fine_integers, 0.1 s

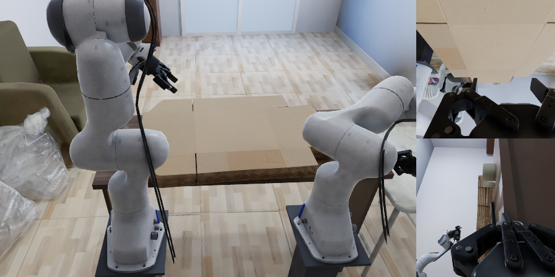R 344 -699 2, 70 71 -2, 0 -3 -100, 1. L 493 176 273, 0 -70 -71, 100 1 0, 87. Camera -691 105 895, 80 -4 -60, -5 -100 0
34411,-69913,243,-15063,6035,-6236,82,49321,17615,27347,17570,17699,-7268,8750

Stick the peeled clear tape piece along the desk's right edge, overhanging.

34411,-69919,230,-15067,6038,-6236,24,49346,17617,27335,17575,17690,-7266,8732
